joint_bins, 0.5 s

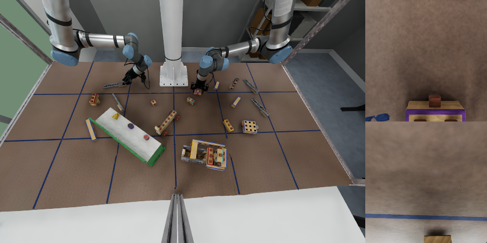R joints -7 -79 117 -138 85 2, 100 -438 39, 11 -80 -59, 99 13 1, 43. L joints -12 -103 -114 -99 -98 -250, 222 211 27, 0 -1 -100, 20 98 -1, 78. Camera 857 1 809, -41 7 -91, 6 100 5

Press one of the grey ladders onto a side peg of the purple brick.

128 126 127 131 128 128 125 128 128 130 126 128 128 228
